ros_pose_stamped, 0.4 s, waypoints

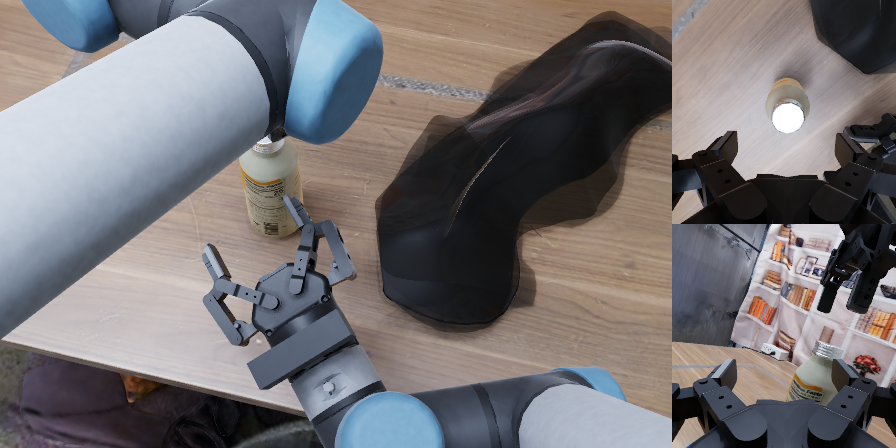R 432 156 152, 73 66 15, 60 -73 32, 85. L 526 172 233, 0 0 -100, -67 -74 0, 85. Camera 111 -3 794, 47 10 -88, 22 -98 0
right_pose: {position: {x: 0.4321, y: 0.1564, z: 0.1518}, orientation: {x: -0.564, y: -0.330, z: -0.741, w: 0.154}}
right_gripper: {position: 0.0849}
left_pose: {position: {x: 0.5259, y: 0.1715, z: 0.2327}, orientation: {x: -0.933, y: 0.360, z: 0.000, w: 0.001}}
left_gripper: {position: 0.0850}

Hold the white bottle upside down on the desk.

right_pose: {position: {x: 0.4406, y: 0.1251, z: 0.0825}, orientation: {x: -0.684, y: -0.182, z: -0.682, w: 0.183}}
left_pose: {position: {x: 0.5256, y: 0.1716, z: 0.2332}, orientation: {x: -0.933, y: 0.360, z: 0.000, w: 0.001}}
